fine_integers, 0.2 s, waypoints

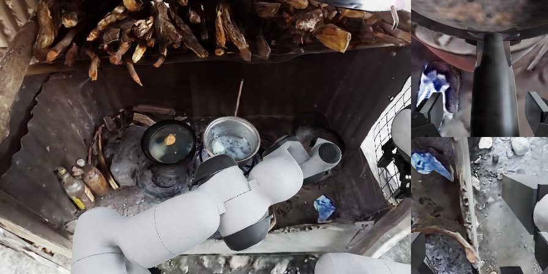R 237 -389 541, -3 -1 -100, -100 -1 3, 85. L 509 -349 180, 43 -16 -89, -41 -91 -4, 64. Camera -123 55 1099, 64 5 -76, 8 -100 0
23716,-38909,54136,22082,-21934,-188,8496,50878,-34924,17973,29241,-6421,7149,6445

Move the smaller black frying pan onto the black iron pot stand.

23699,-38910,54164,22068,-21945,-189,8497,51167,-35550,18079,28914,-6498,6941,2441
